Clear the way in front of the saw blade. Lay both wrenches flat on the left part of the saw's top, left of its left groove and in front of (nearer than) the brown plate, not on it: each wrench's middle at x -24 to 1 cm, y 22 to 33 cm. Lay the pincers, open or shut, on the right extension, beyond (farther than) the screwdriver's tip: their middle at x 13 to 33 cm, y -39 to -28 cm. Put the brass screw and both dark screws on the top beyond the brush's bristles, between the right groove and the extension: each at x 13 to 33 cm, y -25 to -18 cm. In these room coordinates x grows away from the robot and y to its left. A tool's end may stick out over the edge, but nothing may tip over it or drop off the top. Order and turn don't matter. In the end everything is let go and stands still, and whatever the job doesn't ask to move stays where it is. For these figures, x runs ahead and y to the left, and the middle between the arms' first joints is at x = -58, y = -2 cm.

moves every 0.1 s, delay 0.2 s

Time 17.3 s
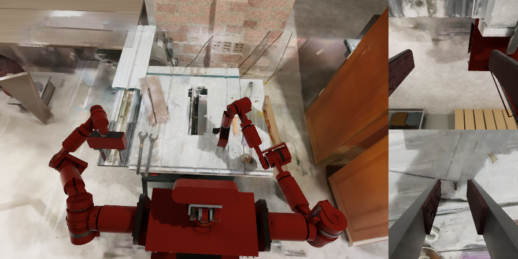C563 R541787374495600501521500598027e583737327 L405776342499595469600500496080e365732323

hold
R501509500500500500495
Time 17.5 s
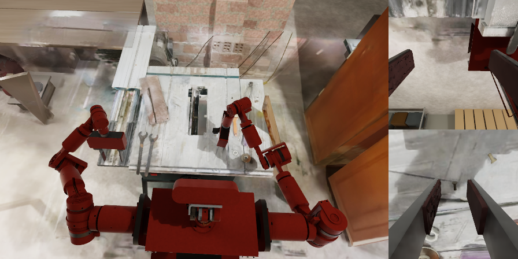C563 R541787374495600501521500598027e583738326 L405776342499595469600500496080e365732323

R502517501500500500495
R502519500
R501517500
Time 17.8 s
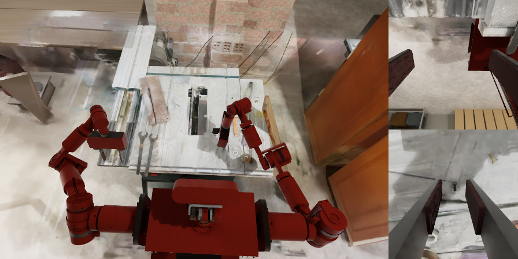C563 R541790374495600501521500598023e583739326 L405776342499595469600500496080e365732323

R500510500499500499492
R500503500499500499492
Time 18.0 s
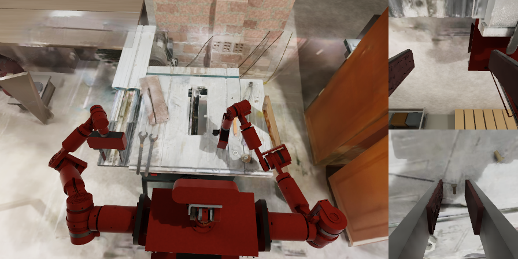C563 R541793374495600501521500598023e584740325 L405776342499595469600500496080e365732323

R501501500500500500482
R500500500501500500484
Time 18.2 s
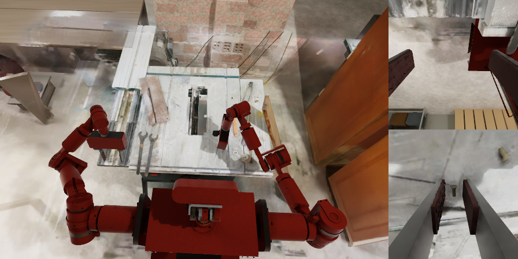C563 R542795374496600500522501598016e584741325 L405776342499595469600500496080e365732323

R500500500500500500494
R500500500500500500494
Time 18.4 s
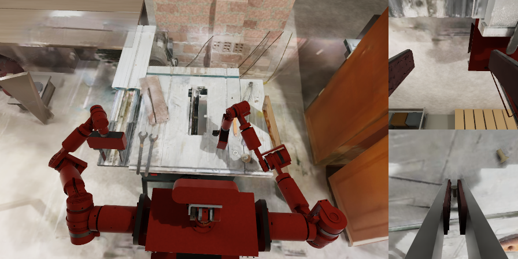C563 R541794374496600501521500598006e584741325 L405776342499595469600500496080e365732323

R500500500500500500494
hold
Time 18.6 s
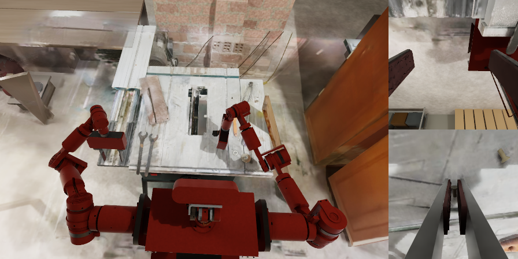C563 R541794374496600501521500598006e584741325 L405776342499595469600500496080e365732323

R501489503
R502478506501501501494
R505477519506510505494
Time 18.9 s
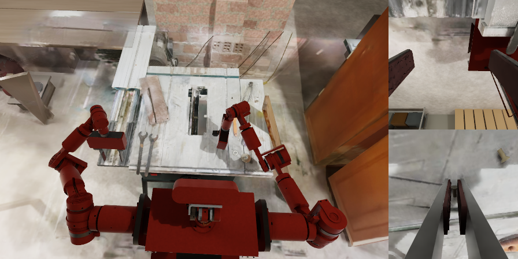C563 R542794374497600500521501598006e584740326 L405776342499595469600500496080e365732323

R508482529509519508494
R510489532509519509494
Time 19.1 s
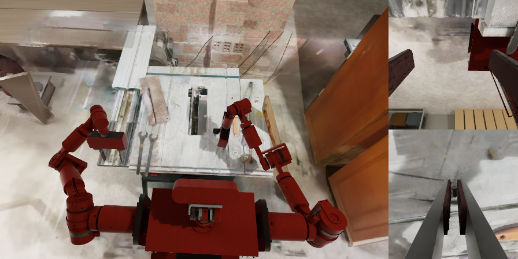C563 R543788378494600504527498596006e585739326 L405776342499595469600500496080e365732323

R510495531509516508494
R511498533509518508494
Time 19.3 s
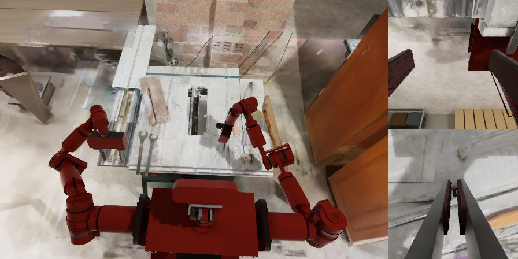C563 R545785384488599513541493591006e588740326 L405776342499595469600500496080e365732323

R512500535510521509494
R515501545512523510494
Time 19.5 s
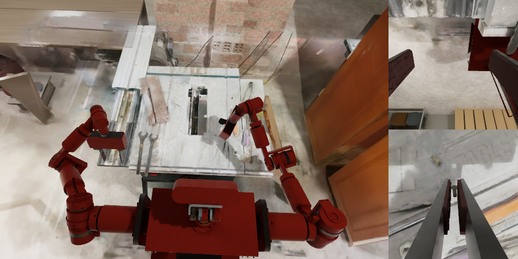C563 R547785391485597521553490584006e591742326 L405776342499595469600500496080e365732323

R518502554513525511494e505512493
R519502557513526512494e502509493
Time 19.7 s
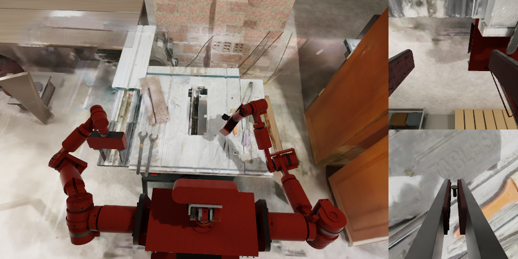C563 R550784401483593533568487572006e593745324 L405776342499595469600500496080e365732323

R518502556513526512494
R519501557514526512494
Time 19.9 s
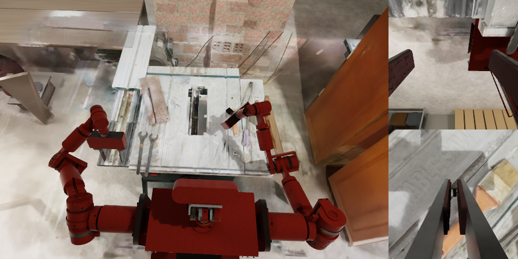C563 R555785413483587546582487556006e593747323 L405776342499595469600500496080e365732323

R519501557514526512494
R516502548511522510494
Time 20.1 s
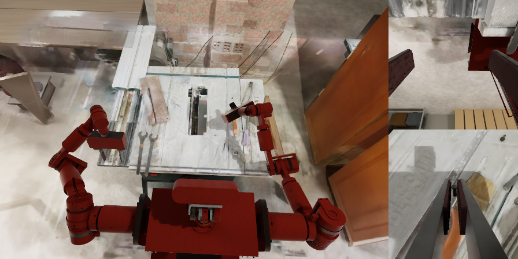C563 R559785425486580558592490537006e593747323 L405776342499595469600500496080e365732323

R514501540509518508494
R509499528508514506494
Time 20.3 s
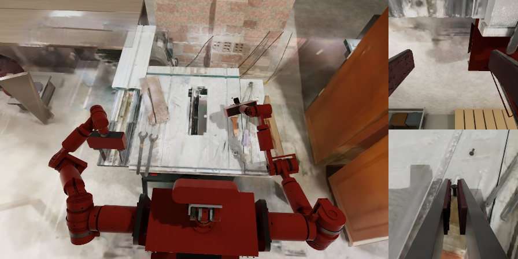C563 R564787436491574567598495519006e593746323 L405776342499595469600500496080e365732323

R505501518507512505494
R503507514503507503494
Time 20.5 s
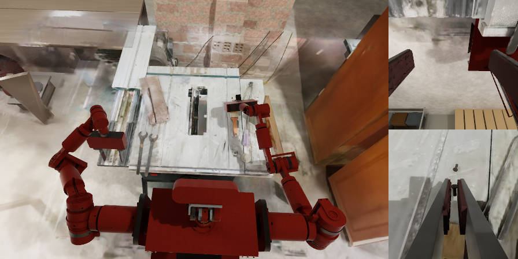C563 R566786442496569572600499507006e592745324 L405776342499595469600500496080e365732323

R503511513
R502512510
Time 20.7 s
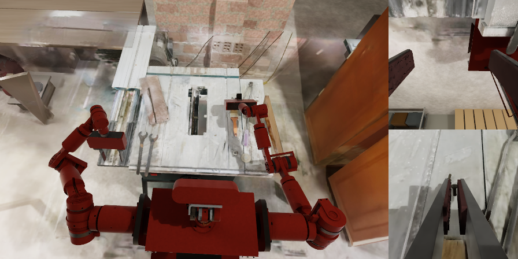C563 R567788445498567574600501501006e591743325 L405776342499595469600500496080e365732323

R501515506
R501510503500500500514
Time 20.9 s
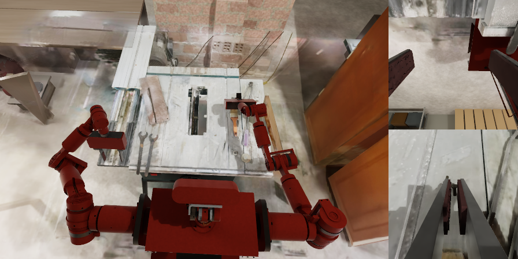C563 R568790447499567574600501501006e591741326 L405776342499595469600500496080e365732323

R500503501500500500511
hold
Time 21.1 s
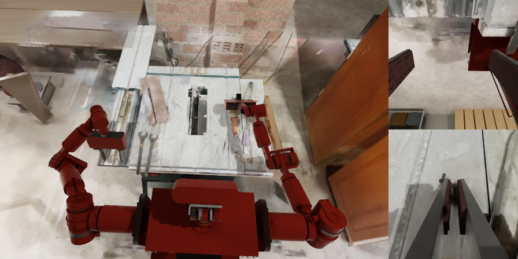C563 R568793448499567574600501501012e591740327 L405776342499595469600500496080e365732323

hold
hold
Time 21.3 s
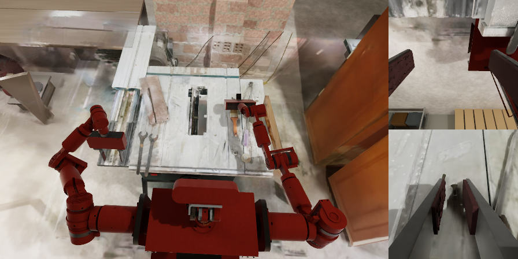C563 R568793448499567574600501501017e591740327 L405776342499595469600500496080e365732323

hold
hold
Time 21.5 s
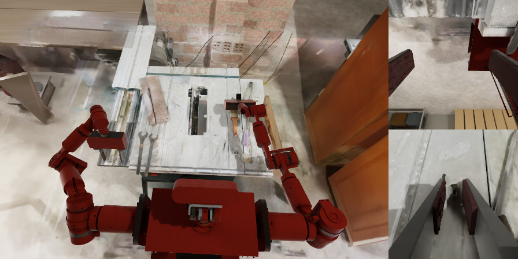C563 R568793448499567574600501501017e591741326 L405776342499595469600500496080e365732323

R499489495
R499477490
R495480483497504502500
R491488478494508505500
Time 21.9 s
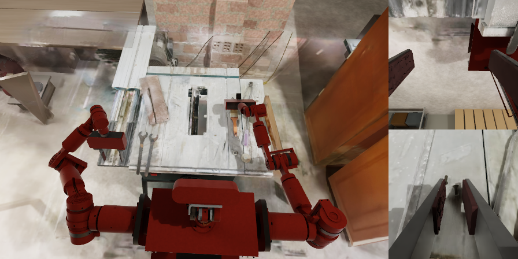C563 R567787447498567575600501501017e591742326 L405776342499595469600500496080e365732323

R486493469491512507500
R482496461489515509500
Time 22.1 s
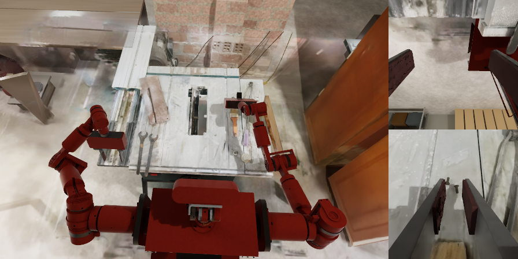C563 R566784442501570572600505495017e589743325 L405776342499595469600500496080e365732323

R478498455486519511500
R477499453484522513500
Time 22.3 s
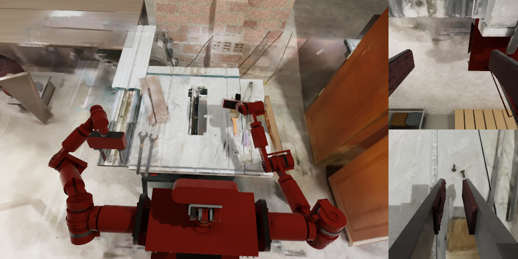C563 R562783434503576565598511482017e585742324 L405776342499595469600500496080e365732323

R476499453484522513500
R476501453484522513500
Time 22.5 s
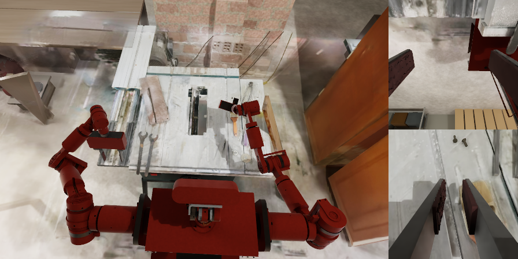C563 R557784423505583555592518464017e580740323 L405776342499595469600500496080e365732323

R476503452484522513505
R476504450484522513505
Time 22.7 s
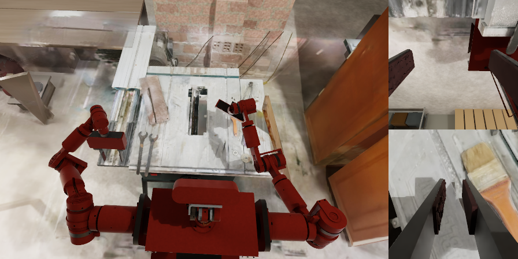C563 R551784414505590544582522447017e576738323 L405776342499595469600500496080e365732323

R476505451484521513505e494499497
R476506453485520513500e497503497
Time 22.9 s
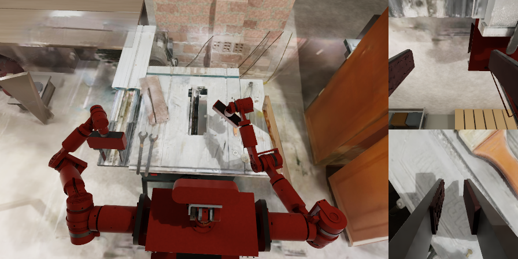C563 R546785403502595533569523431021e573737322 L405776342499595469600500496080e365732323

R483504465488515509500
R489504476491511507500
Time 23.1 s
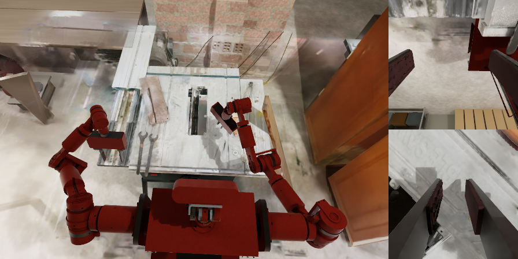C563 R541786394496597523555521419024e572737322 L405776342499595469600500496080e365732323

R494502488496506504500
R499501496
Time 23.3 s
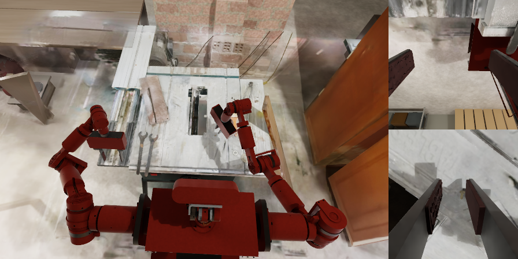C563 R538787389493598517547518413024e571737321 L405776342499595469600500496080e365732323

hold
hold
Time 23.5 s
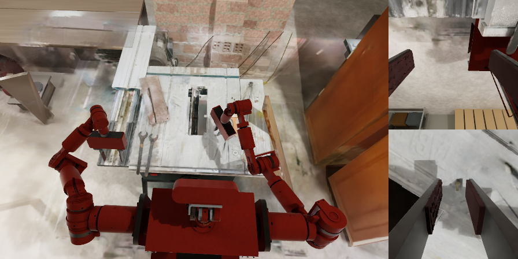C563 R537787387492598516545518413024e571738320 L405776342499595469600500496080e365732323

hold
R498508499500499500495
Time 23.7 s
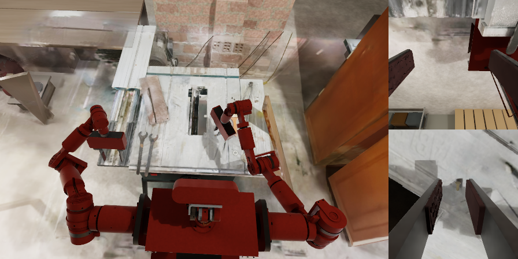C563 R537787387492598516545518413024e571738320 L405776342499595469600500496080e365732323

R497517498500499500495
R498518498
R499516499
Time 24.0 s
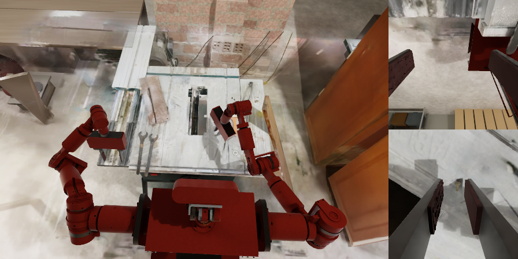C563 R537790387492598516546518413020e571739320 L405776342499595469600500496080e365732323

R500509499500500500494e507504502
R500504499500500500494e508502504
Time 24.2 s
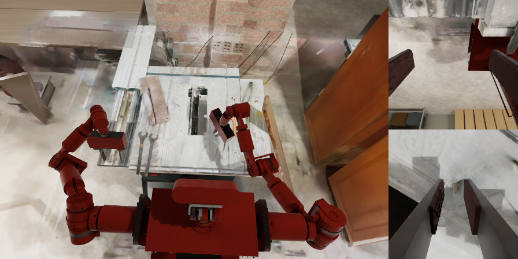C563 R536793387491598516546518413020e571741319 L405776342499595469600500496080e365732323

R501501500500500500483
R501500501500500500484
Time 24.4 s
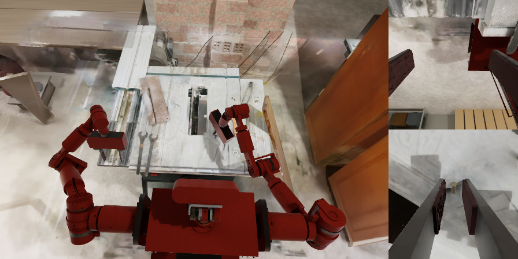C563 R536794386491598516546518413015e572741319 L405776342499595469600500496080e365732323

R500500500500500500494
R500501500500500500494
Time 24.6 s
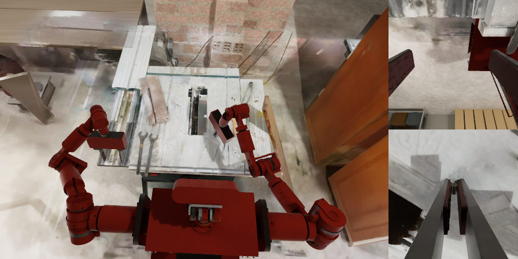C563 R536794386491598516546518413006e573741319 L405776342499595469600500496080e365732323

R500500500500500500495
hold
R502488504501499499494
R503476508502497498494
R509476521507490494494
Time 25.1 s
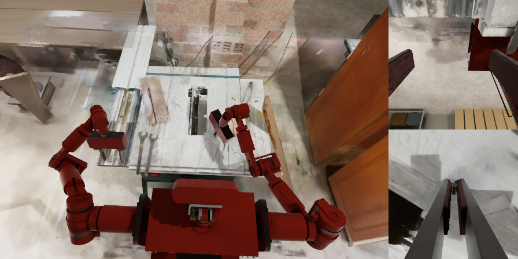C563 R536793386492598515546517413006e573740320 L405776342499595469600500496080e365732323

R514482532510484491494
R515490533512482490494
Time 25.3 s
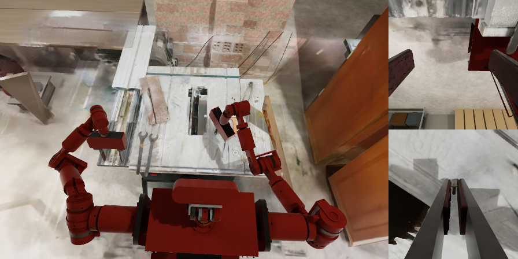C563 R538788390494598519554519418006e573738322 L405776342499595469600500496080e365732323

R514496530513481489494
R518500538515479488494
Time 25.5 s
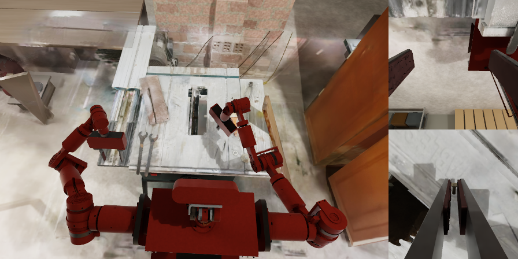C563 R541785398498596528566522428006e574736323 L405776342499595469600500496080e365732323

R523501549516477487494e522505508
R526502555516476486495e526505509
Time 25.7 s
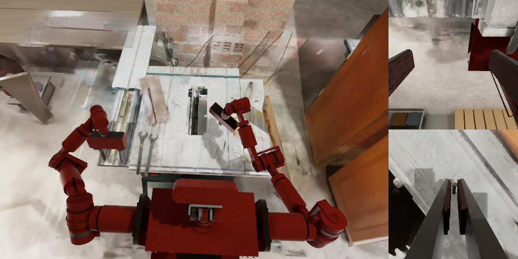C563 R545785405502593538579522442006e577738324 L405776342499595469600500496080e365732323

R527502557517475485494
R525500554516476486494
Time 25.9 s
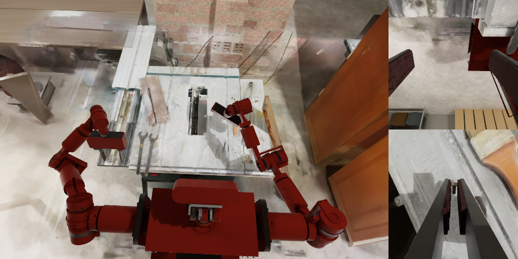C563 R551786417504587549590518460006e582739325 L405776342499595469600500496080e365732323

R523500549515478488494
R517502534512482490494
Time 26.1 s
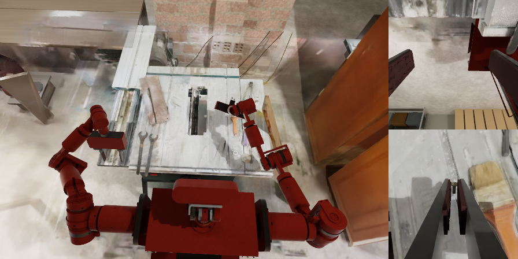C563 R556785429503580560597511480006e587740326 L405776342499595469600500496080e365732323

R511503521510486492494
R507507516505493496494
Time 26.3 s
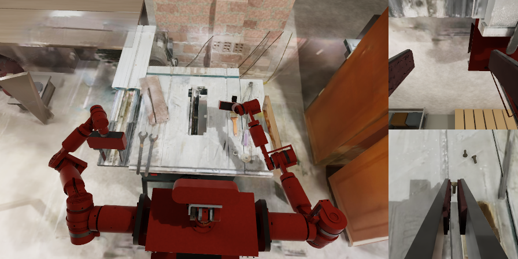C563 R562785437501574568600504495006e591742326 L405776342499595469600500496080e365732323

R506511514
R504513511
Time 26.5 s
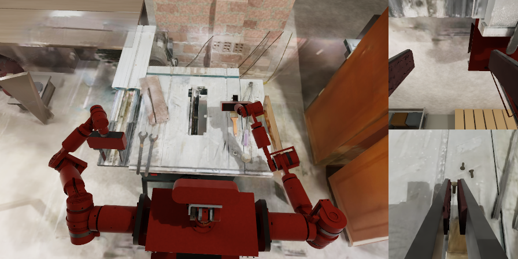C563 R563788440499571570600500501006e593743326 L405776342499595469600500496080e365732323

R501516507
R500511503500500500514e493500498
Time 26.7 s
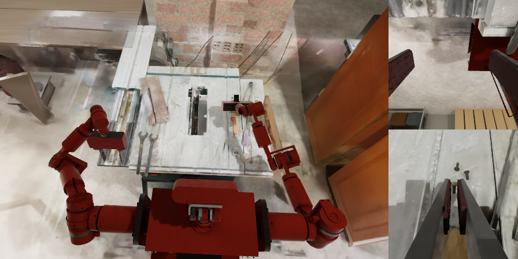C563 R564790442499571570600500501006e593742327 L405776342499595469600500496080e365732323

R499503501500500500511
hold
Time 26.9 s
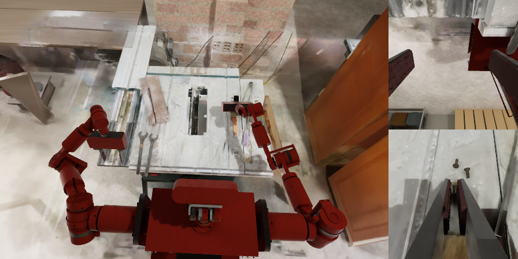C563 R564792443499571571600500501012e592741327 L405776342499595469600500496080e365732323

hold
hold
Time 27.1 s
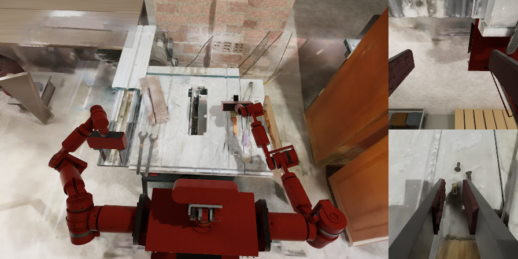C563 R564792444499571571600500501017e591741327 L405776342499595469600500496080e365732323

hold
R500487495
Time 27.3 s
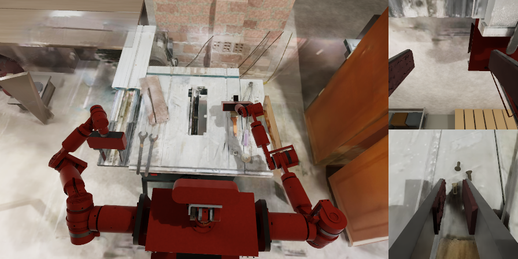C563 R564792444499571571600500501017e591741327 L405776342499595469600500496080e365732323

R500474490
R498471473500503500525
R496471458500506500525
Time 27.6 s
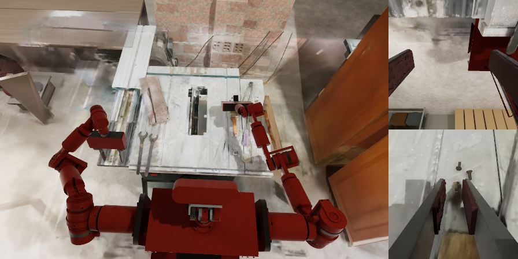C563 R563787441499571571600500502017e592743326 L405776342499595469600500496080e365732323

R495477451500507500537
R494479451500508500526
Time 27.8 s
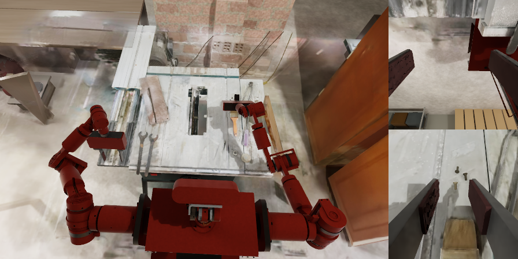C563 R562780433502571571600501497042e592747323 L405776342499595469600500496080e365732323

R495485462500506500523
R496489474500504500512
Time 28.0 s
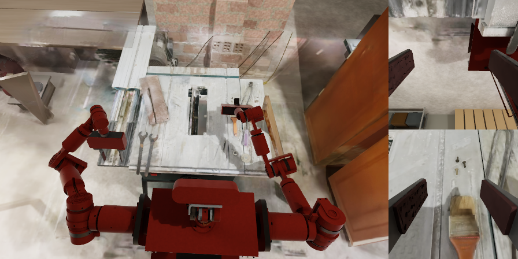C563 R561776422506571571600501490068e591751319 L405776342499595469600500496080e365732323

R498495488
R499499497
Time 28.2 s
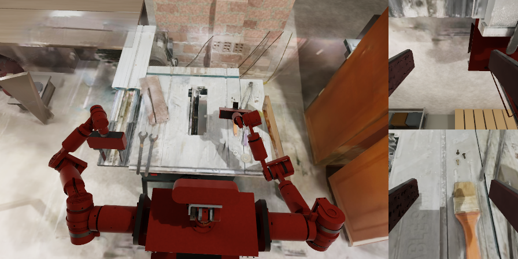C563 R560773417509571570599501487079e589753318 L405776342499595469600500496080e365732323

hold
hold
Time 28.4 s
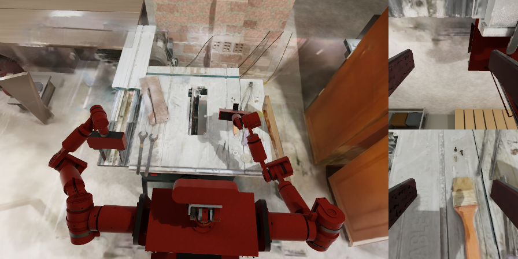C563 R559773416509571570599501487079e589753317 L405776342499595469600500496080e365732323

hold
hold
